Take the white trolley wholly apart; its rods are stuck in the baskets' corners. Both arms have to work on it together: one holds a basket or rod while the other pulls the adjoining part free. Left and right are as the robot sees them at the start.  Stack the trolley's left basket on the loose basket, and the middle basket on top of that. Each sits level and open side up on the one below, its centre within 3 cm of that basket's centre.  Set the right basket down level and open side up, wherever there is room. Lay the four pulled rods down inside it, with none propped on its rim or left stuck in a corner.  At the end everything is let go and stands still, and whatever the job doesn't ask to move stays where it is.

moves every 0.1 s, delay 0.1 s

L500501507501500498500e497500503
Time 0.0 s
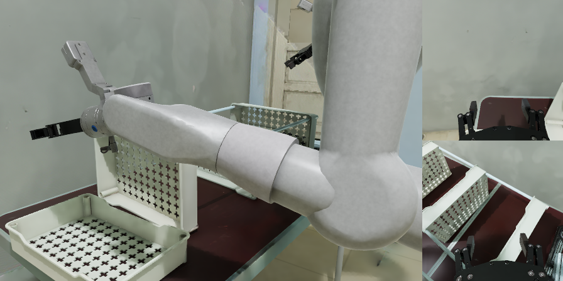C515 R559515532420560507507498600071e656508468 L416542422420524555557499582071e536541348

L502503527502500494500e487499511
L507505554501501489500e476497522
L516506574498504486500e466494531
L525504582494507486500e462490535
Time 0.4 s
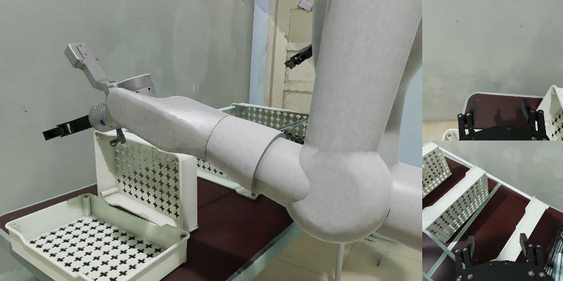C515 R559515532420560507507498600071e656508468 L419545436424534555556492582071e530540353

L532502578489509488500e461486535
L533499565486509493500e465484532
L527497546486508498500e473485525
L517497527490506500500e483489516
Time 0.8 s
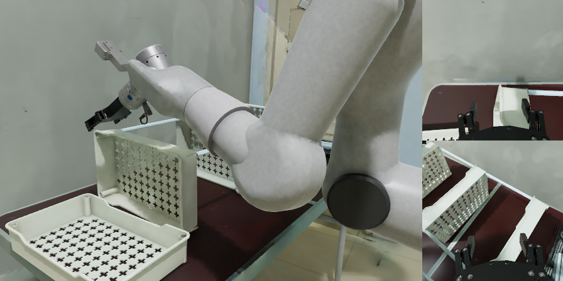C515 R559515532420560507507498600071e656508468 L431548464437554555564495577071e517536365

L506498511496503500500e493495507
L501499503
hold
hold
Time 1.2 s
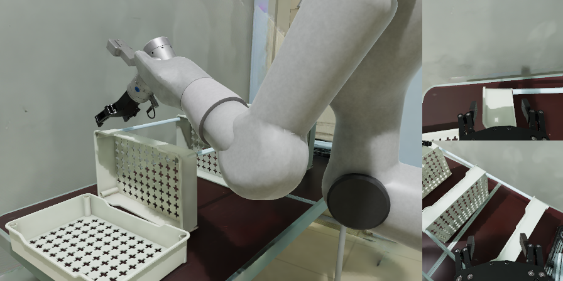C515 R559515532420560507507498600071e655509469 L434547469439558554567500575071e513533369

hold
R499501500e499501501
R496503501500500501500e497503502
R490506502499499502500e495507504
R485510503499498503500e491510507
R479512503499498503500e488513509
R474514502498497503500e485516512
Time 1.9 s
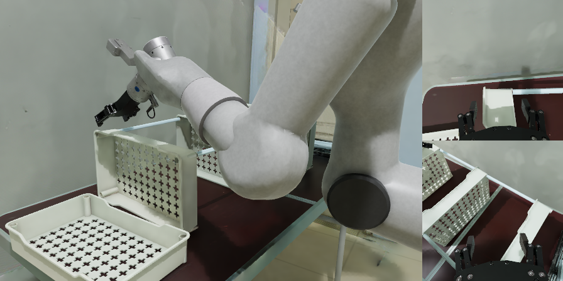C515 R555518532418557505505499600071e653511470 L434547469439558554567500575071e513533369

R468516501498496504500e482517514
R462517500499495505500e479518515
R457518497500494504500e476519516
R452517494501493504500e473518518
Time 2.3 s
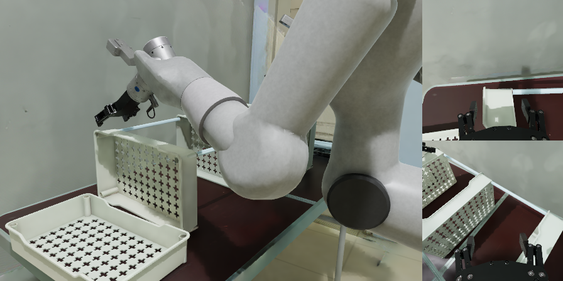C515 R539528532415553498498502600071e644519477 L434547469439558554567500575071e513533369

R447516490501492504500e470517520
R444516487502491502500e468515522
R442514484504490502500e466513523
R441511481506489502500e465510523
